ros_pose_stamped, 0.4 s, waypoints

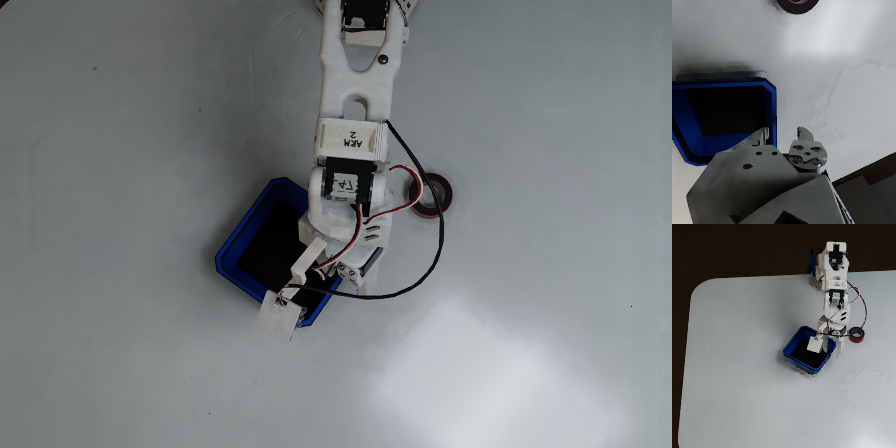R 289 -42 64, 31 -7 -95, 61 78 14, 28. Camera 350 -40 688, -18 -1 -98, 7 100 -3
pose: {position: {x: 0.2891, y: -0.0416, z: 0.0644}, orientation: {x: 0.329, y: 0.930, z: 0.019, w: 0.161}}
gripper: {position: 0.0284}

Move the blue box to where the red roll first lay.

pose: {position: {x: 0.2885, y: -0.0455, z: 0.0429}, orientation: {x: 0.336, y: 0.926, z: 0.019, w: 0.170}}
gripper: {position: 0.0277}
